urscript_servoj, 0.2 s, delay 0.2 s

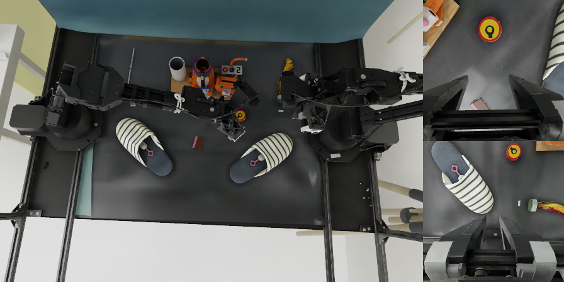R joints 1 -40 38 0 76 0, -3 -256 224, -1 27 -96, 100 1 -1, 19. L joints -4 33 -18 12 66 -52, 4 -70 85, 18 -17 -97, -72 -69 -1, 59. Camera -269 -23 943, 23 0 -97, 4 -100 1
servoj([0.0221, -0.6933, 0.6598, -0.0006, 1.3278, 0.0056]) # right
rq_move(181) # right
servoj([-0.0646, 0.5797, -0.3065, 0.2155, 1.1456, -0.9050]) # left
rq_move(22) # left

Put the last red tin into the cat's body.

servoj([0.0103, -0.6698, 0.6576, -0.0149, 1.3276, 0.0105]) # right
rq_move(177) # right
servoj([-0.0368, 0.6780, -0.4663, 0.2049, 1.1787, -0.8827]) # left
rq_move(18) # left
